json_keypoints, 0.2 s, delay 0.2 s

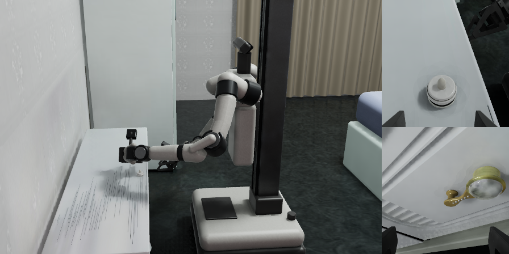R 402 -226 -133, 85 47 -25, 13 -64 -75, 64. L 516 46 50, -12 -88 -45, -99 14 0, 48. Base. Camera 417 1811 826, -8 -94 -34, -100 9 0
{"right": {"points": [300.7, -281.9, -103.1, 396.7, -198.4, -101.7, 407.8, -252.9, -165.3]}, "left": {"points": [530.5, 152.3, 104.4, 482.1, 51.2, 50.0, 549.1, 41.7, 50.1]}, "base": [0.0, 0.0, 0.000]}

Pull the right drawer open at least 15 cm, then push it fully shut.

{"right": {"points": [297.0, -282.5, -132.4, 399.8, -207.3, -127.9, 404.6, -258.9, -196.5]}, "left": {"points": [530.6, 152.5, 104.3, 481.6, 51.4, 49.9, 549.7, 41.8, 49.9]}}
